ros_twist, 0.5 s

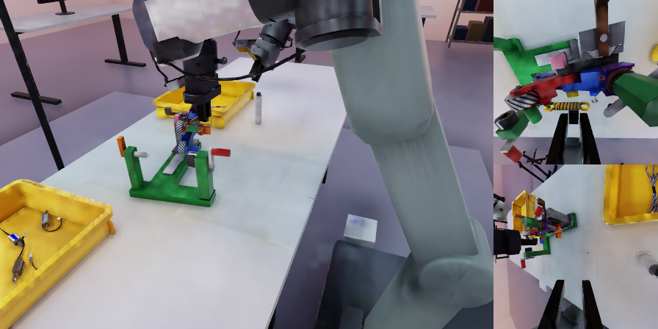R 290 -272 207, 24 56 -79, 2 -82 -58, 21. L 344 -44 164, -2 4 -100, -2 -100 -4, 13. Camera -87 676 538, 33 -77 -54, -92 -39 -1

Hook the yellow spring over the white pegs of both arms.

right_twist: {linear: {x: 0.000, y: 0.000, z: 0.000}, angular: {x: 0.00, y: 0.00, z: 0.00}}
right_gripper: {position: 0.021}
left_twist: {linear: {x: 0.002, y: -0.034, z: -0.001}, angular: {x: -0.01, y: 0.00, z: 0.04}}
left_gripper: {position: 0.000}
